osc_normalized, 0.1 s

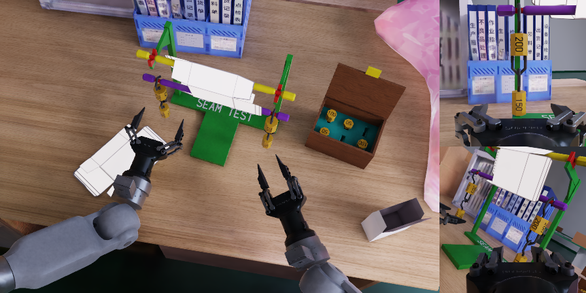R 501 -29 120, 85 53 -1, 48 -76 45, 45. L 597 246 71, 99 -10 0, -10 -99 0, 102. Camera 92 -6 1163, 38 8 -92, 21 -98 0

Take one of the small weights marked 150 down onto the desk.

[0.065, 0.011, -0.003, 0.099, 0.006, -0.084, 0.13, 0.000, 0.000, 0.000, 0.000, 0.000, 0.000, -1.00]
